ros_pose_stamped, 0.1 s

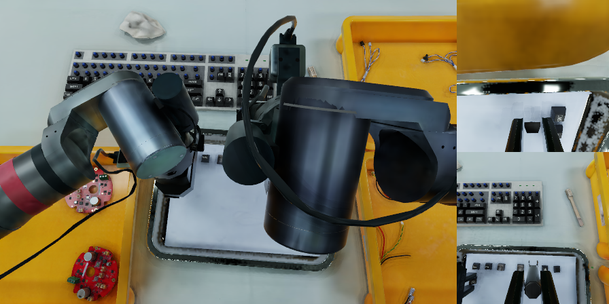R 319 -65 171, 49 -2 -87, -3 -100 0, 14. L 272 91 28, -1 -10 -100, 100 -8 0, 16. Camera 139 4 604, 29 1 -96, 0 -100 -1
right_pose: {position: {x: 0.3188, y: -0.0651, z: 0.1706}, orientation: {x: 0.968, y: -0.016, z: 0.251, w: 0.005}}
right_gripper: {position: 0.0138}
left_pose: {position: {x: 0.2718, y: 0.0913, z: 0.0282}, orientation: {x: 0.733, y: 0.678, z: -0.036, w: 0.032}}
left_gripper: {position: 0.0162}

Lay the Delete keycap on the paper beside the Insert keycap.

right_pose: {position: {x: 0.3186, y: -0.0651, z: 0.1707}, orientation: {x: 0.968, y: -0.017, z: 0.251, w: 0.004}}
right_gripper: {position: 0.0000}
left_pose: {position: {x: 0.2715, y: 0.0913, z: 0.0242}, orientation: {x: 0.733, y: 0.678, z: -0.035, w: 0.030}}
left_gripper: {position: 0.0000}
